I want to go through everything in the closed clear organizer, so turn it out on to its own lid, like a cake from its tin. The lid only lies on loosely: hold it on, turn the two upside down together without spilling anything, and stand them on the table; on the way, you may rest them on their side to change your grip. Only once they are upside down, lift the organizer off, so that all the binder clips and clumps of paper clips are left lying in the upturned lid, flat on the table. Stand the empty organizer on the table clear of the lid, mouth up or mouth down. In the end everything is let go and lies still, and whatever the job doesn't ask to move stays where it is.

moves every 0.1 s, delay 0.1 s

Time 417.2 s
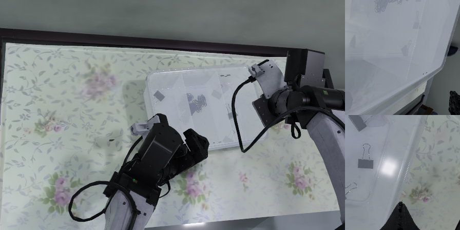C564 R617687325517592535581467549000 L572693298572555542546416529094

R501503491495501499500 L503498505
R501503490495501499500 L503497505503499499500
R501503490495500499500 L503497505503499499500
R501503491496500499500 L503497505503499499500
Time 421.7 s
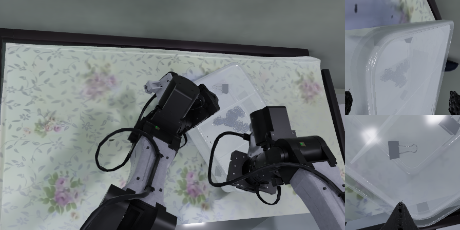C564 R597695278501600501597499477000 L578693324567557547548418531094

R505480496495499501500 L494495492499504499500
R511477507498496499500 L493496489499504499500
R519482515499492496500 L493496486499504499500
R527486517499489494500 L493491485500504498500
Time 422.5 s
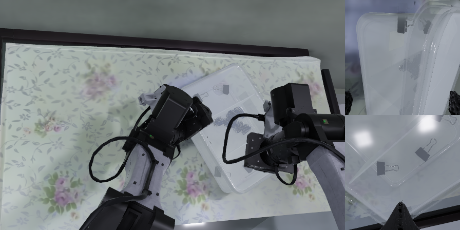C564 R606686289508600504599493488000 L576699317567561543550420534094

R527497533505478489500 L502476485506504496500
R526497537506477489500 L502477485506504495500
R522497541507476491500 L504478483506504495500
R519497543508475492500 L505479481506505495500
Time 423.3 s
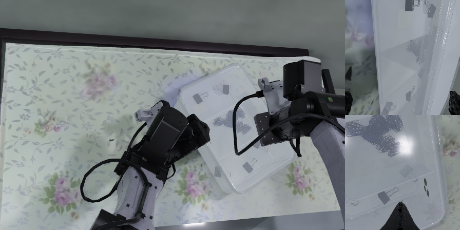C564 R616687309519597518594477527000 L575698307569558543549419531094

R508498529506485496500 L504479492504503496500
R508498530506486496500 L504480491504503496500
R508499527506488497500 L504480493504503496500
R508497520505491498500 L504481494504503496500
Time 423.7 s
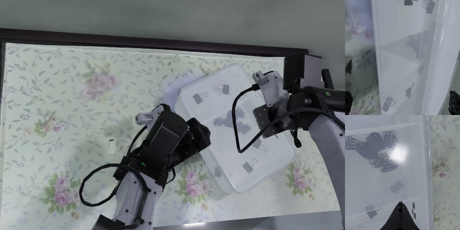C564 R617688316519595523588473539000 L575698306570557543549418530094

R508497518505493498500 L504481494503503496500
R507498517505494498500 L504481493503503496500
R507499518504494499500 L504481492503503496500
R507500518504494499500 L503482492503503496500
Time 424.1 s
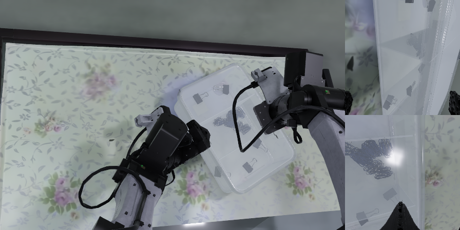C564 R618688319519595526585471543000 L575698304570557543549418530094

R507499518504494499500 L504482492503503496500
R506499516504495499500 L504482493503503496500
R505497514504496499500 L504481495503503496500
R505497512504497500500 L504481496503503496500
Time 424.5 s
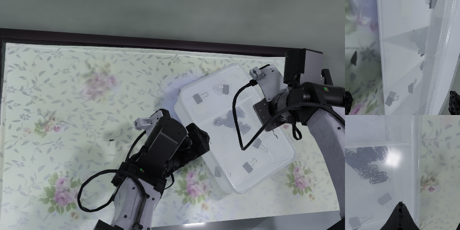C564 R619689321519594527583470547000 L575698303570557542549418530094

R505497510503498500500 L504481497503503496500
R505497509503498500500 L504481497503503496500
R505497509503498500500 L504481497503503496500
R505497508503499500500 L503483497503503497500
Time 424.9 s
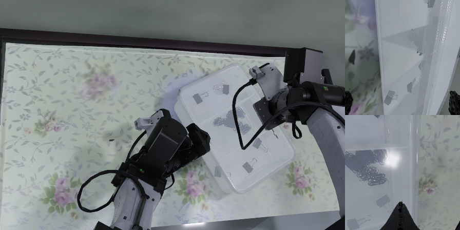C564 R619689322519594528582469547000 L575697303571556543548417529094

R504498507 L502490498502502498500
R502498505 L501498498
R500499503 L500502499
L500502499
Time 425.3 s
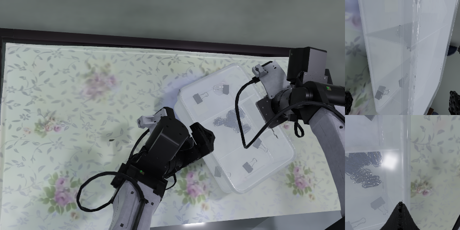C564 R620688324519593530582468547000 L576693302573553542546415526094

hold
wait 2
R501508501500498501500 L510506504501498500500
R502515502500497501500 L520510508501496498500
R504518501500497500500 L522515510500496499500
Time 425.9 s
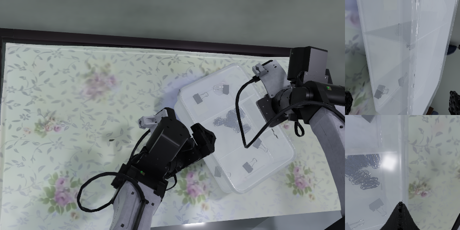C564 R621688325519593532582467547000 L577692301574552542546415525094

R503522497498497500500 L517522512498495501500
R503522495497498500500 L511517518499494502500
R503520496 L511507523501494501500
R503518496499499501500 L512500525503495500500
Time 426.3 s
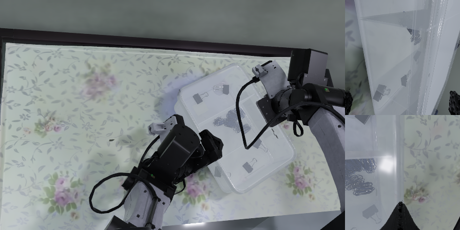C564 R622691327519592533581466548000 L583698300575553540546415527094

R503518496 L511499523503496500500
R501523494501500501500 L506502518502496501500
R499527493502500500500 L504504515501496501500
R497534481500500500500 L502505514500496501500
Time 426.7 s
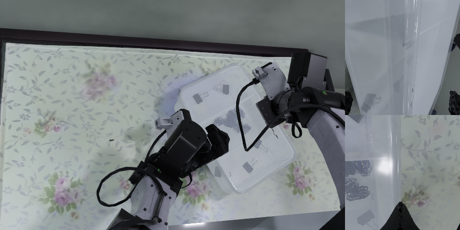C564 R624694328519591536581464547000 L586696303575551541545414525094

R494543468495499501500 L502505513500496501500
R492549460490499503500 L502505513501496502500
R491550457486498503500 L501505512501496502500
R491551455481498503500 L501505513501496502500
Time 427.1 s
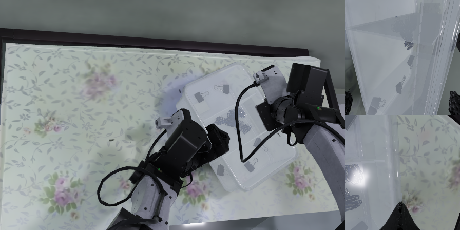C564 R625694329522585547580456542000 L587697304575551541545414526094

R493552456479498504500 L500504510500496501500
R495552457477498504500 L500502507
R498552459477498505500 L500501503
R501552461477498505500
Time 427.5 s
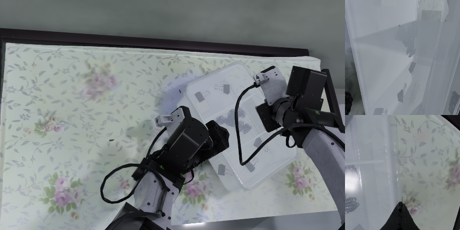C564 R626694329523584549579454541000 L587698306573552544545415527094

R503551463477498505500 L501500500
R505549464477499504500 L499503499
R505547465477499504500 L499503499500500499500
R506544465477500504500 L499502500501500498500
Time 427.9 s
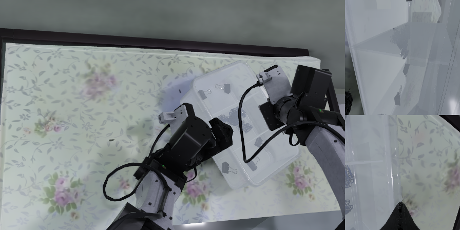C564 R628695330521584549579455542000 L588695308574549546543413524094

R505542465478500503500 L501501500503500494500
R504540466479501503500 L502501501505501491500
R502539465480501502500 L501510498504501491500
R501538464480501502500 L499517495502501492500
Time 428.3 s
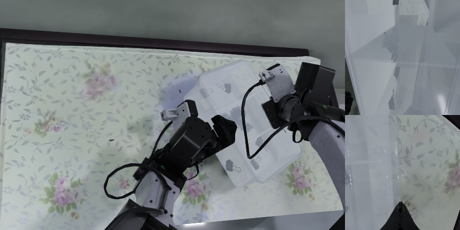C564 R630696332520586548579457543000 L590692310577541549537409518094

R497538462481501502500 L499520494500501494500
R493539461481502502500 L499521494498501496500
R491540459481501502500 L501523494496501498500
R489541458481501502500 L502525494495501500500
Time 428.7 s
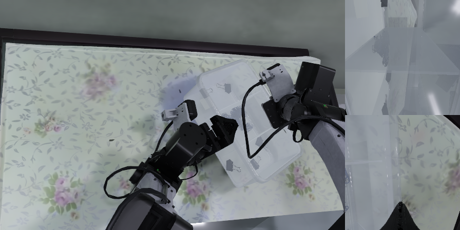C564 R630696331520586547579457544000 L591692311580531552528405513094

R489541457481501502500 L506522497496501500500
R490541456480501502500 L510519499497502500500
R490541456480501503500 L511515500500502496500
R490541456479501503500 L509510500504502492500
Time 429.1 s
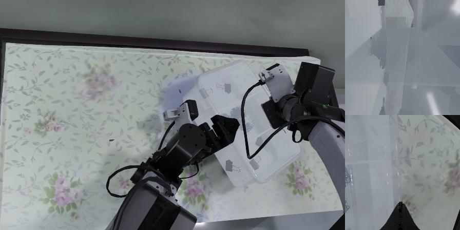C564 R629696331520586548579457544000 L593694313581527552524404511094

R491538456478502503500 L505514497502502493500
R491535455476502503500 L501520494499502497500
R491525459475502503500 L500521492496502500488
R492516464474502503500 L499516492497502500488
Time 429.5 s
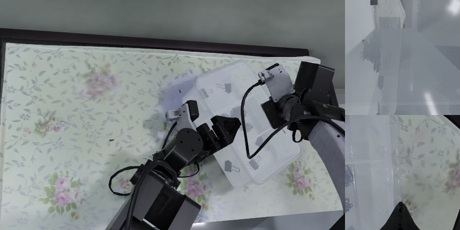C564 R628695331520586546579458545000 L595696314583519553517402508092

R495505473478502503500 L499510492498502500460
R496491483484502502500 L499510492498502500460
R497481490490502502500 L499509492497502500460
R499477495494502501500 L498509492497502501490
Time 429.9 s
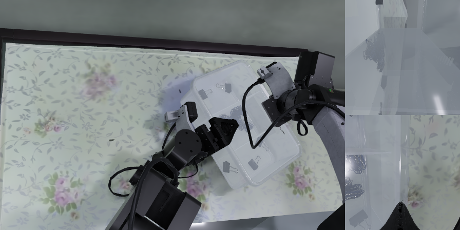C564 R628693329518592534579466550000 L595697314583518553517402508089

R500481495495501501500 L498509492497502501490
R502489492494501501500 L498508493497502501490
R504494490493501501500 L499508494497501501490
R506496490494501501500 L500508495497501501490
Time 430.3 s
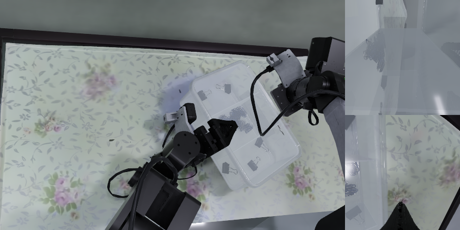C564 R628685332518592535580465549000 L595697313583517553516402507089

R506496491494501501500 L500508496497501502490
R506495492494500501500 L500508496497501502490
R506493494494499501500 L500509496496501502490
R508493496495499501500 L500501497496501502490
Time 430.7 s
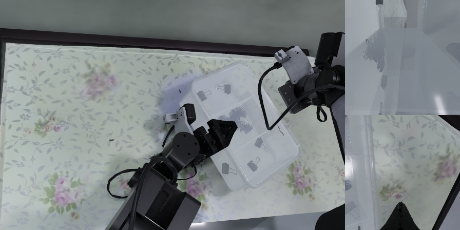C564 R631681332519592534580466549000 L594697313583517553516402507089

R510493497495499501500 L501493497496501501490
R509497497495499501500 L501487497497501501490
R505500496495499502500 L501483497
R502503494495499502500 L501480498498501500490
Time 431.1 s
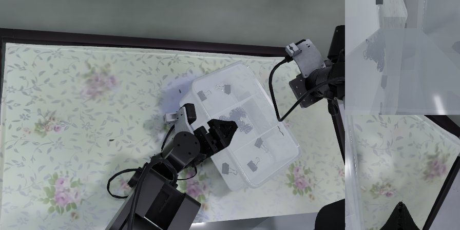C564 R636677335520592534580465548000 L594697313583519553517402508089

R500503494495499502500 L501480498499501498490
R500503494496500501500 L501478499
R500502495496500501500 L502476500501501497490
R500503495497500501500 L502473500501501497490
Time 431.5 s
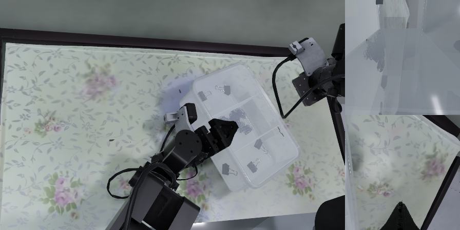C564 R637677335519592534580466549000 L594696312583521552519402509089

R501502495497500501500 L502472500502501496490
R500503494497500501500 L502473500502501496490
R499503494497500501500 L502474501503500496490
R498504494496500501500 L502474501503500496490
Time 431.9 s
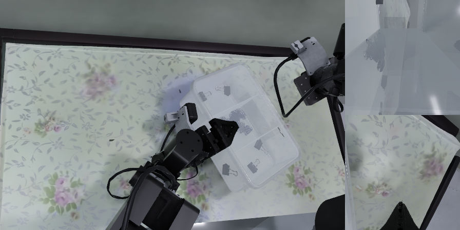C564 R638676336519592534580465548000 L594696312583522552519402510089

R498504494496500501500 L502474501503500496490
R498504494496499501500 L502474501503500496490
R498504493497500501500 L502475502503500496490
R498503495 L503477503504500495490
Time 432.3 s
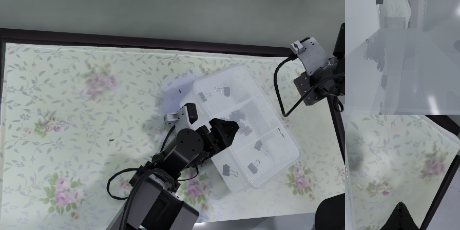C564 R637677335519593532581466549000 L594695311583523552519403512089

R498502497 L503479503505500496490
R499502497 L503480504506501496490
R499501498 L503481504507501497490
R499501499 L503482504507501497490
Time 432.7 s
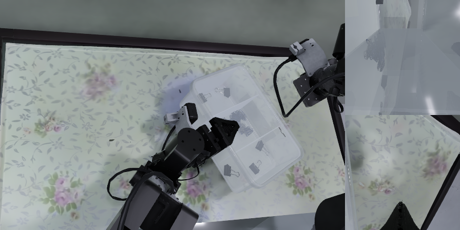C564 R637677335519593531581467549000 L594694311583523551518403515089

L503483504507500497490
L502483504507500497490
L502483505507500497490
L501484505507500497490
L501484505506500497490
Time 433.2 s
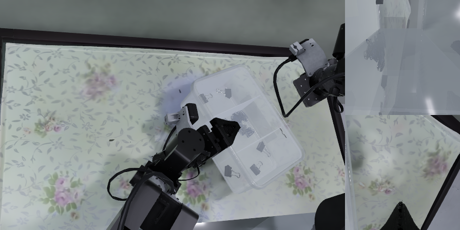C564 R637677335518593531581467549000 L594694311583523551518403514089

L501486505506499498490
L501490504504499499490
L500494504503499500490
L500498503
